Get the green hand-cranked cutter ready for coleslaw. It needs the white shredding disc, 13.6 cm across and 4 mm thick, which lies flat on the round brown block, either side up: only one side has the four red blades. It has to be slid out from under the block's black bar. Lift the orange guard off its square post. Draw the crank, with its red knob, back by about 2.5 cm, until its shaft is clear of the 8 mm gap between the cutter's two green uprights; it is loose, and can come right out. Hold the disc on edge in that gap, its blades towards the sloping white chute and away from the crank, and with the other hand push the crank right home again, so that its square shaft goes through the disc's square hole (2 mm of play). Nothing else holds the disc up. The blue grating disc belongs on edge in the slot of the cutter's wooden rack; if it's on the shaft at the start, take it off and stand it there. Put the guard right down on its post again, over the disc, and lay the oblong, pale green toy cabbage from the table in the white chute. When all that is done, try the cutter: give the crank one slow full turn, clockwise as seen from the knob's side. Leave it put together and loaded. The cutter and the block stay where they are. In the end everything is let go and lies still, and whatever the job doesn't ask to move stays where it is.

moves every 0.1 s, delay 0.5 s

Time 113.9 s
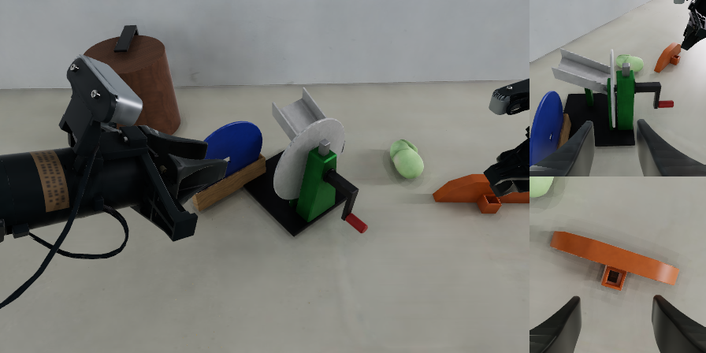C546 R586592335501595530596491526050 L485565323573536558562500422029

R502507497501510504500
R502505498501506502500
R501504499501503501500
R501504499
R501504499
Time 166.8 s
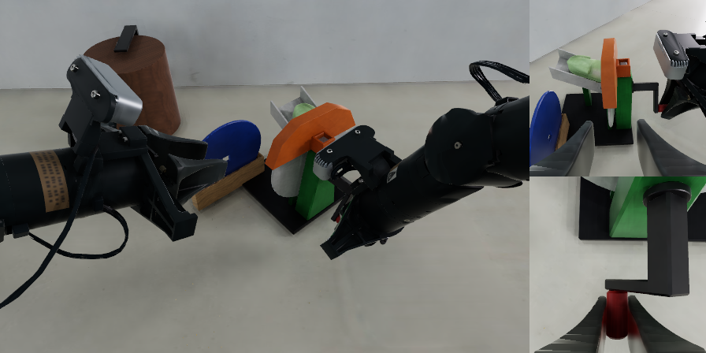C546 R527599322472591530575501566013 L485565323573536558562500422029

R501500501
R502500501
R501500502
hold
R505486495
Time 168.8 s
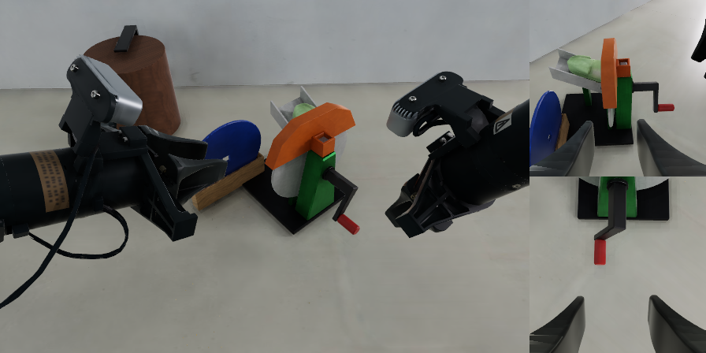C546 R540578315471590531575502566044 L485565323573536558562500422029

hold
hold
hold
hold
hold
hold
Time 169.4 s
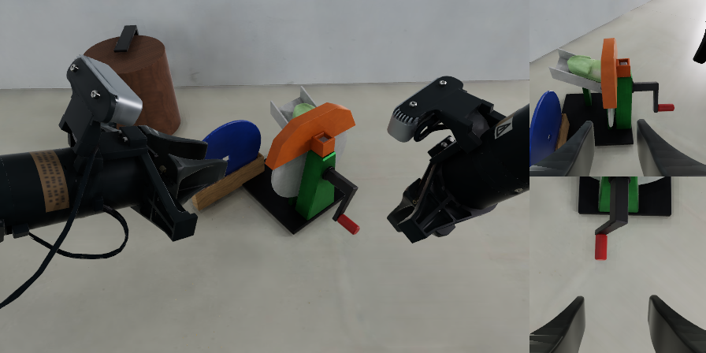C546 R541579314471591530575502566044 L485565323573536558562500422029

hold
hold
hold
hold
hold
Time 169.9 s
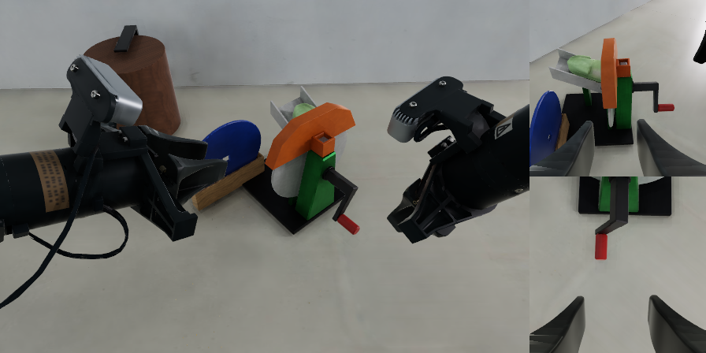C546 R541579314471591530575502566044 L485565323573536558562500422029

hold
hold
hold
hold
hold
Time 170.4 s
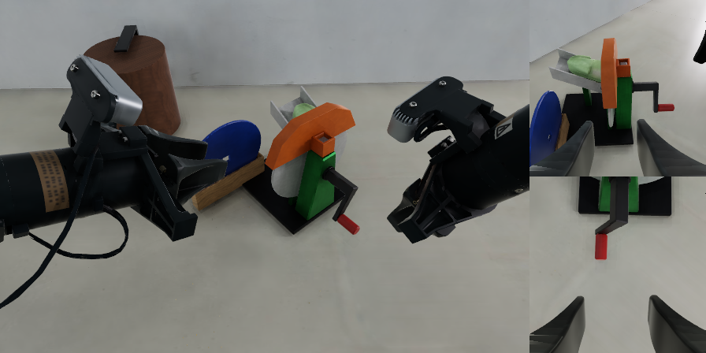C546 R541579314471591530575502566044 L485565323573536558562500422029

done
